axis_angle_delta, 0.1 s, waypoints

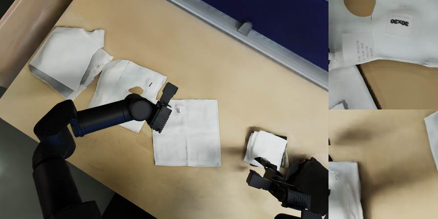R 399 -210 50, 20 22 -96, 95 19 24, 50. L 380 315 32, 14 31 -94, 9 -95 -30, 9. Camera 296 193 1015, 11 6 -99, 52 -86 0

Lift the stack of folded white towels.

right position: 0.3 -0.5 -0.9; rotation: 0.08 0.15 -0.98 0.1; gripper: 5.0
left rotation: 0.95 -0.29 0.12 0.2; gripper: 0.0
